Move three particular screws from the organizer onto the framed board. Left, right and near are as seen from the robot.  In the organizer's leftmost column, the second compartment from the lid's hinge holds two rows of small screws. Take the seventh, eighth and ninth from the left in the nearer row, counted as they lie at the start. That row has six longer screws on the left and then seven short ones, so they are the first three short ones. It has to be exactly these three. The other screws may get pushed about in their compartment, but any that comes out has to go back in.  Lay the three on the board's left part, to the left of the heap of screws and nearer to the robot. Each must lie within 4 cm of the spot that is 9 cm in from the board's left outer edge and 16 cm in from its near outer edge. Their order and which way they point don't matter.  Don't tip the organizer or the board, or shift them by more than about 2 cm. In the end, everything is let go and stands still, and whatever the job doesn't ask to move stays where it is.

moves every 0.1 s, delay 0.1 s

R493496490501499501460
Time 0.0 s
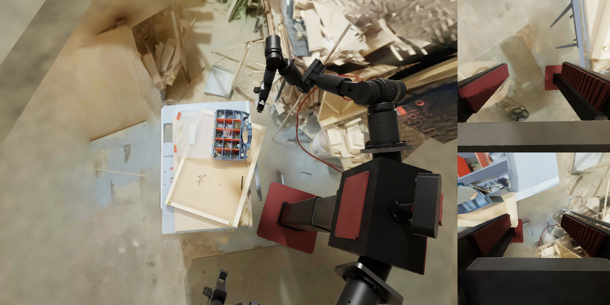C573 R548781397501600500531500595088e598749407 L491777185499600505534495594088e519751145

R486493482502498502460
R476490469502496504463
R469489461503496505483e477486488
R465490455504495506500e475483487
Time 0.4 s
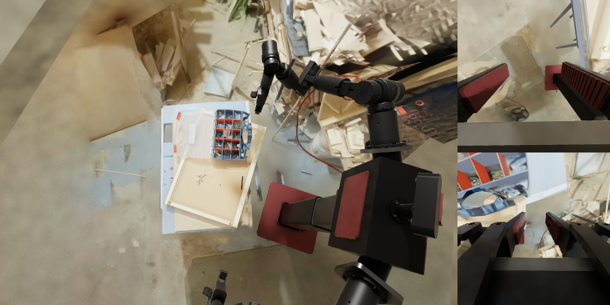C573 R543778390499600501529500596039e593747404 L491777185499600505534495594087e519751145

R465491454504493506500
R464493453503494505500
R463495453503495505500
R463497452504495506500
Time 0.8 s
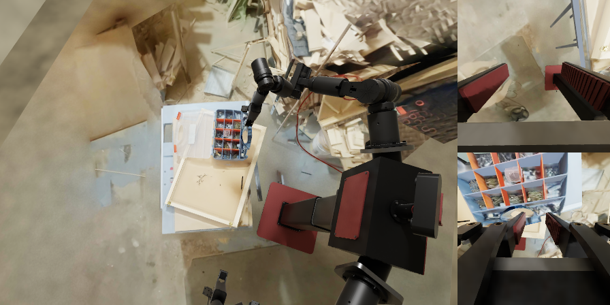C573 R526774369490599505522497598038e581741394 L491777185499600505534495594087e519751145

R464498452504494506500e480486473
R464500452503494506500e482486473
R464502453503495506500
R466505453504495505500
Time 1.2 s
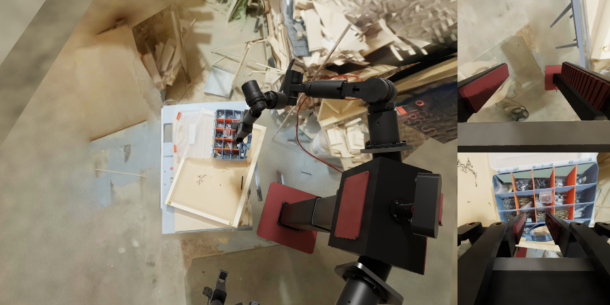C573 R511774349481598508516495599038e574736382 L491777185499600505534495594087e519751145

R467507455504495505500
R475507467503496504500
R483506478502498503500
R490505486
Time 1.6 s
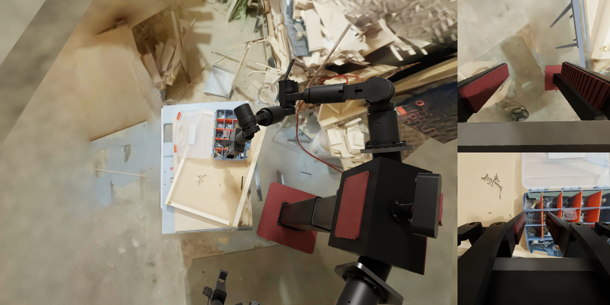C573 R500776333475596511511492599038e569733370 L491777185499600505534495594087e519751145

R493505492501499501500
R497503497
R499502501
R499501502
